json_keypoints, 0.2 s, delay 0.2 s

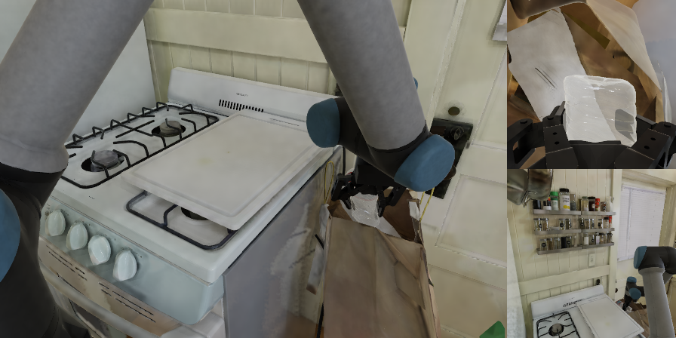R 548 -315 -63, 9 2 -100, -21 98 0, 48. Camera -89 -296 394, 80 30 -51, 35 -94 0
{"arm": {"points": [537.5, -317.8, 56.2, 555.2, -348.6, -63.4, 540.9, -282.0, -63.2]}}

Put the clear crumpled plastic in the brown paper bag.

{"arm": {"points": [537.7, -318.0, 56.3, 559.1, -366.8, -63.3, 537.2, -264.1, -63.1]}}
